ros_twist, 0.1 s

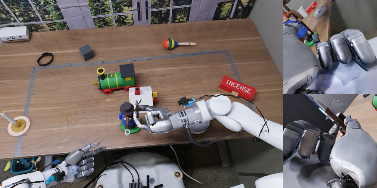R 381 -33 181, 75 66 2, 66 -75 -5, 18, tips -42 -155 225, -39 -179 224, -17 -148 123, 4 -150 118, 19 -160 112. L 290 123 106, 17 -95 28, -10 -30 -95, 35, tips -70 137 224, -70 183 225, -34 144 125, -13 145 122, 3 153 113. Camera 44 12 879, 50 -9 -86, -17 -98 0

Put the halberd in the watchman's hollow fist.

right_twist: {linear: {x: -0.071, y: -0.071, z: -0.005}, angular: {x: 0.01, y: 0.02, z: -0.02}}
right_gripper: {position: 0.020}
right_thumb: {thumb_x: 0.000, thumb_y: 0.000, thumb_z: 0.000}
right_index: {index_x: 0.000, index_y: 0.000, index_z: 0.000}
right_middle: {middle_x: 0.000, middle_y: 0.000, middle_z: 0.000}
right_ring: {ring_x: 0.000, ring_y: 0.000, ring_z: 0.000}
right_little: {little_x: 0.000, little_y: 0.000, little_z: 0.000}
left_twist: {linear: {x: 0.000, y: 0.000, z: 0.000}, angular: {x: 0.00, y: 0.00, z: 0.00}}
left_gripper: {position: 0.037}
left_thumb: {thumb_x: 0.000, thumb_y: 0.000, thumb_z: 0.000}
left_index: {index_x: 0.000, index_y: 0.000, index_z: 0.000}
left_middle: {middle_x: 0.000, middle_y: 0.000, middle_z: 0.000}
left_ring: {ring_x: 0.000, ring_y: 0.000, ring_z: 0.000}
left_little: {little_x: 0.000, little_y: 0.000, little_z: 0.000}
